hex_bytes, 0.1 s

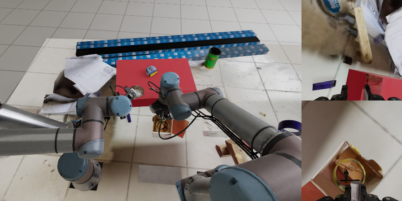R 84 812 459, -1 100 1, -58 -1 82, 17. L -156 755 493, -19 82 54, -26 -58 78, 28. Camera 939, 1 82 57, 100 -2 0

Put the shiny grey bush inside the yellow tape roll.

8267FC8BC800800800FF98007FC802800800800ADC
